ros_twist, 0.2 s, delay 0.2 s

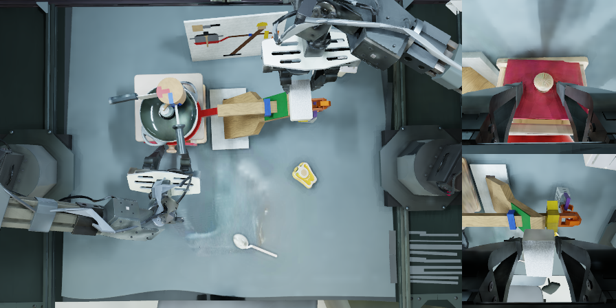R 148 -131 240, -23 -2 -97, 4 -100 1, 37. L 46 125 60, 65 -5 -76, 5 100 -3, 41. Camera 0 2 848, 5 -1 -100, -1 -100 1

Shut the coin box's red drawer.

right_twist: {linear: {x: -0.001, y: -0.006, z: -0.020}, angular: {x: -0.01, y: 0.01, z: 0.00}}
right_gripper: {position: 0.000}
left_twist: {linear: {x: -0.011, y: 0.002, z: 0.005}, angular: {x: 0.04, y: 0.00, z: -0.03}}
left_gripper: {position: 0.042}
